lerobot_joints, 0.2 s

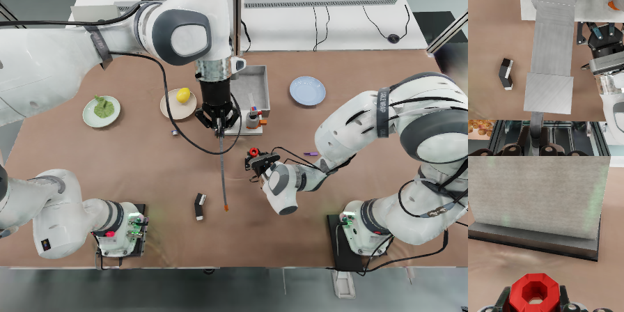R joints 31 30 40 -141 -123 112 156, 292 -68 54, 82 27 -51, 31 -95 0, 43. L joints -68 2 14 -101 -22 88 -53, 222 64 397, -44 -2 -90, 3 -100 1, 9. Camera -54 20 937, 35 1 -94, -1 -100 -1
{"right_j1.pos": 30.9, "right_j2.pos": 30.0, "right_j3.pos": 40.0, "right_j4.pos": -141.3, "right_j5.pos": -122.5, "right_j6.pos": 111.7, "right_j7.pos": 155.7, "right_grip.pos": 51, "left_j1.pos": -68.2, "left_j2.pos": 1.7, "left_j3.pos": 13.9, "left_j4.pos": -100.7, "left_j5.pos": -22.0, "left_j6.pos": 88.3, "left_j7.pos": -53.0, "left_grip.pos": 11}

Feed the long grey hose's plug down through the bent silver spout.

{"right_j1.pos": 30.9, "right_j2.pos": 30.0, "right_j3.pos": 40.0, "right_j4.pos": -141.3, "right_j5.pos": -122.5, "right_j6.pos": 111.7, "right_j7.pos": 155.7, "right_grip.pos": 3, "left_j1.pos": -65.9, "left_j2.pos": 8.9, "left_j3.pos": 14.8, "left_j4.pos": -92.7, "left_j5.pos": -27.7, "left_j6.pos": 81.1, "left_j7.pos": -49.5, "left_grip.pos": 0}
